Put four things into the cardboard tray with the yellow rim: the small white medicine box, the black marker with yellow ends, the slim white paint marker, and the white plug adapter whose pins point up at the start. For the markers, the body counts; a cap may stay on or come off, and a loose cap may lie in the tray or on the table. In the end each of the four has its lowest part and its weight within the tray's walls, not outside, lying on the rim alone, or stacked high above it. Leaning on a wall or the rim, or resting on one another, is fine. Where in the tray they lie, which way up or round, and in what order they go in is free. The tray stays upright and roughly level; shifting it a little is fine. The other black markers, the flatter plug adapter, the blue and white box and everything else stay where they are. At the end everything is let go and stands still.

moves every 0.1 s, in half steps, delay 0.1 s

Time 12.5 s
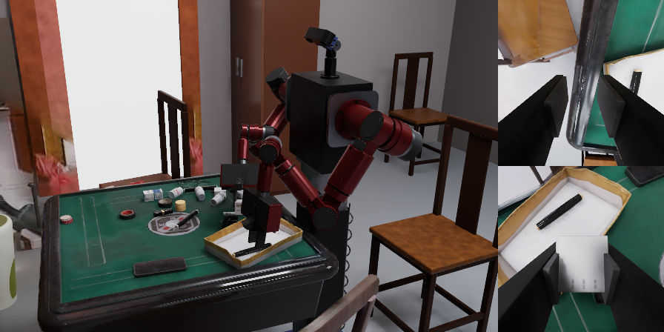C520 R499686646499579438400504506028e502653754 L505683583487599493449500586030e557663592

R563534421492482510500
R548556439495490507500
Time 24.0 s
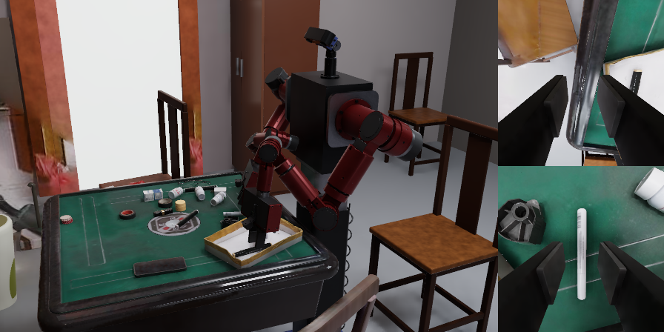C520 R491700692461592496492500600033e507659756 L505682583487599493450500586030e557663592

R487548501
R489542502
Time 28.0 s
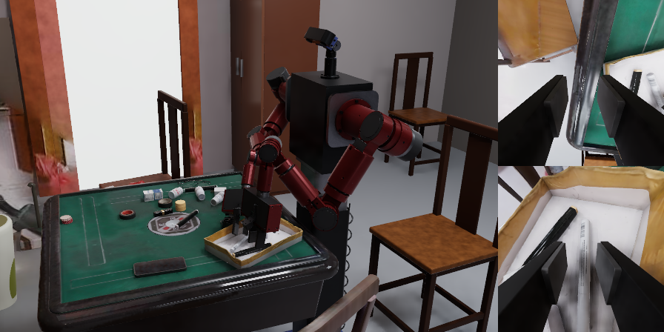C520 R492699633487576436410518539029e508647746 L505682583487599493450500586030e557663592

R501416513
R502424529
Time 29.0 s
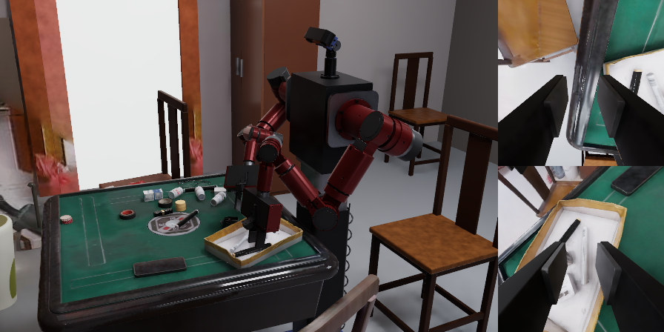C520 R494682642487576436410518539029e499648752 L505682583487599493450500586030e557663592

hold
hold
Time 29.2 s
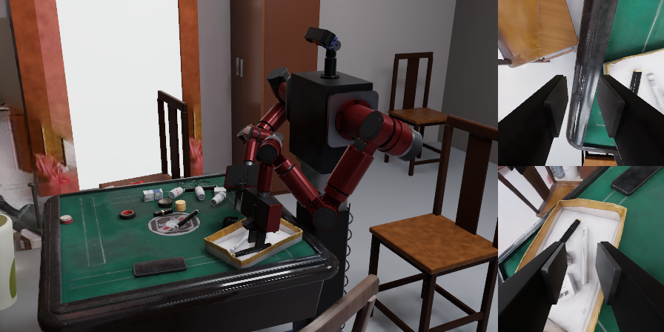C520 R494682642487576436410518539029e499648752 L505682583487599493450500586030e557663592

hold
hold
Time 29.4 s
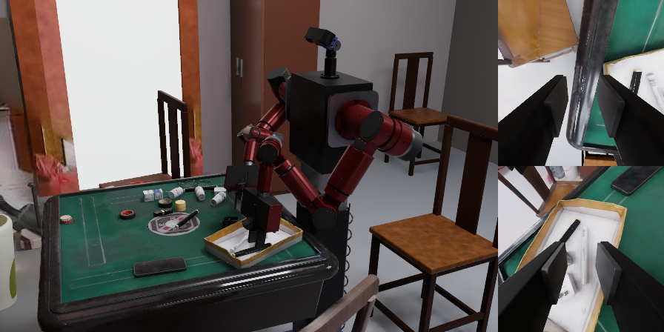C520 R494682642487576436410518539029e499648752 L505682583487599493450500586030e557663592

hold
hold
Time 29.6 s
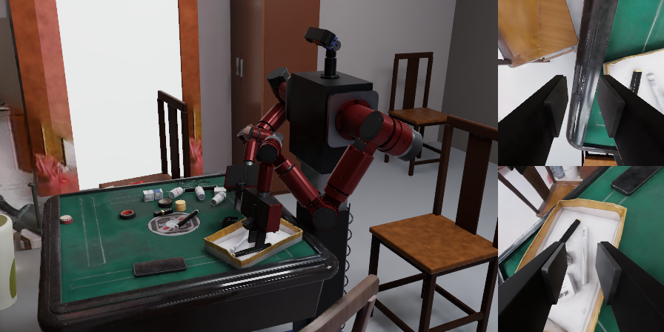C520 R494682642487576436410518539029e499648752 L505682583487599493450500586030e557663592

hold
hold
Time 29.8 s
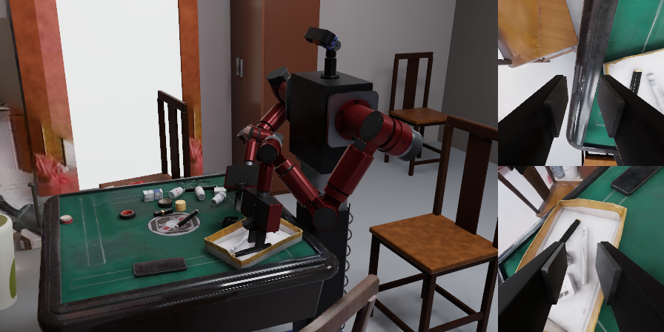C520 R494682642487576436410518539029e499648752 L505682583487599493450500586030e557663592

hold
hold
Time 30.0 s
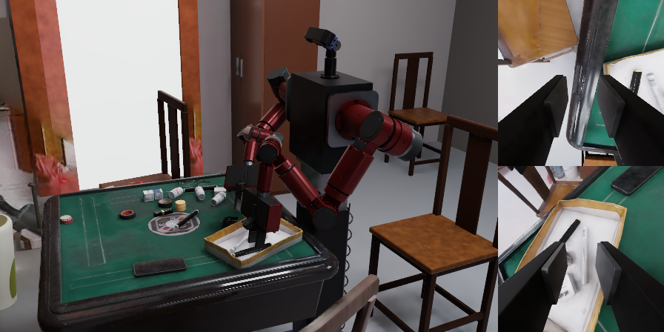C520 R494682642487576436410518539029e499648752 L505682583487599493450500586030e557663592

done
